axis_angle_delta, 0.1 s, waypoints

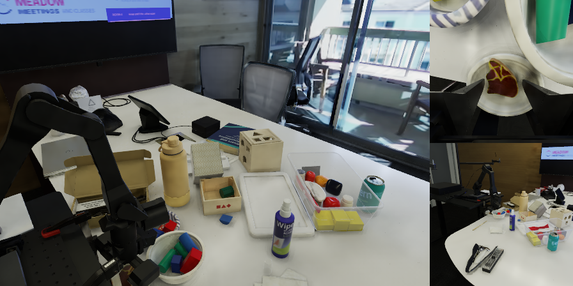R 251 -24 24, -7 7 -99, 17 -98 -9, 70. Camera 126 -509 638, 59 66 -46, 74 -67 -1

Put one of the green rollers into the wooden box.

position: 0.0 0.0 1.5; rotation: 0.33 -0.83 -0.44 0.3; gripper: 7.2
